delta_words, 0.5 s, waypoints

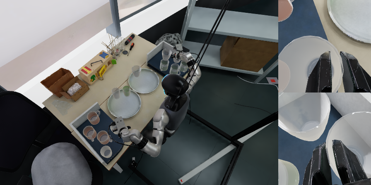R 300 1000 990, -22 65 73, 88 -18 43, 8. L -139 998 365, -39 64 66, 89 7 45, 11. Camera 1164, 0 85 52, 100 0 0

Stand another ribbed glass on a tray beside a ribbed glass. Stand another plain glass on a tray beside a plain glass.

R left 10 up 19 near 12 tipaway 2 ccw 3 close 8 L left 4 away 11 tipleft 1 close 11
